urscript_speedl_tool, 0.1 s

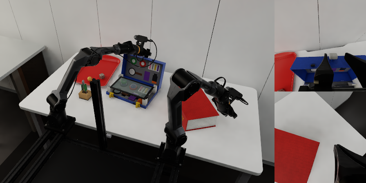R 458 837 846, 43 87 26, 51 0 -86, 0. L 55 763 1326, 42 53 74, 87 -1 -49, 56. Camera 991, 0 63 77, 100 -1 0

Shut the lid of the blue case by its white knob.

speedl(in_tool([0.000, 0.000, 0.000, 0.00, 0.00, 0.00]), a=5) # right
rq_move(255) # right
speedl(in_tool([-0.005, -0.003, 0.025, 0.01, 0.02, 0.00]), a=5) # left
rq_move(112) # left
